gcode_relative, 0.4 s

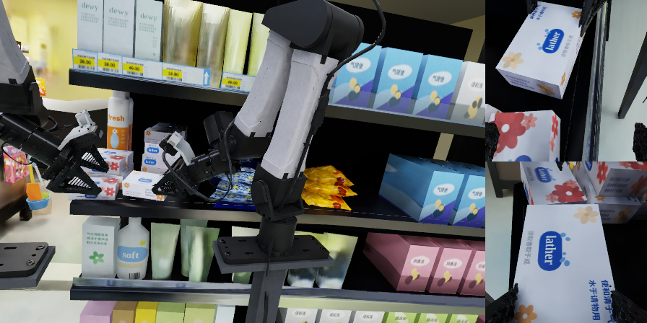R 237 -37 44, 39 76 -52, 92 -35 18, 55. L 226 94 58, 10 -82 -56, -98 2 -21, 94. Camera -415 -3 282, 92 -32 -24, -29 -95 14

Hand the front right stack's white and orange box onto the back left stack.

T1 G91 G1 X-11.3 Y-2.1 Z0.6 A-0.9 B-2.3 C3.7 S48.7
T2 G91 G1 X-15.9 Y-26.3 Z-8.1 A0.9 B-2.3 C-4.3 S93.6
